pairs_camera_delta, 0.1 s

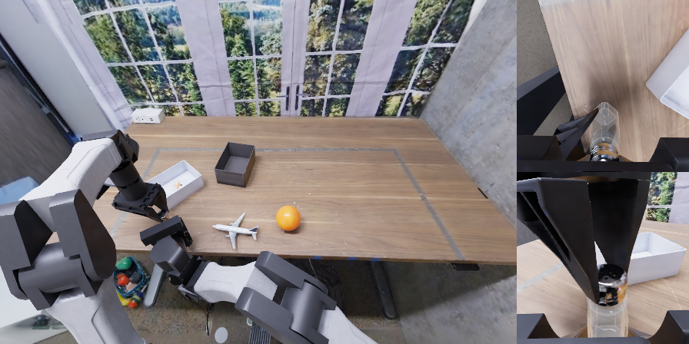R -269 182 684, -50 -51 70, 86 -39 33, 39. L -271 122 628, 2 70 71, 22 -70 68, 29. Camera 637, -1 -69 -72

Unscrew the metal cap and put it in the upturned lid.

R: position x=+0 y=+0 z=+0 grip=-10 | L: position x=+0 y=-12 z=-14 rotation rx=+2.8 ry=-1.2 rz=-0.3 grip=-11
